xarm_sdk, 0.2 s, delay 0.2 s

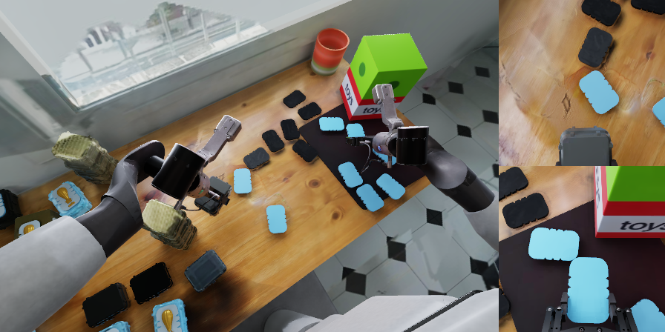R 400 -429 56, 52 -23 -82, -40 -92 0, 49. L 434 43 106, 13 -20 -97, -85 -53 0, 62. Camera 181 80 772, 37 -21 -90, -48 -88 1
right.set_servo_cartesian([400.5, -429.0, 55.8, -179.8, -34.7, -23.8])
right.set_gripper_position(593)
left.set_servo_cartesian([433.6, 43.3, 105.7, -179.7, -14.0, -57.8])
left.set_gripper_position(743)

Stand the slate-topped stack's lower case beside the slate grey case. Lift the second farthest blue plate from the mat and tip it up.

right.set_servo_cartesian([400.5, -428.7, 55.5, -179.8, -34.7, -23.8])
right.set_gripper_position(343)
left.set_servo_cartesian([383.6, 30.5, 99.9, -180.0, -13.8, -63.8])
left.set_gripper_position(467)
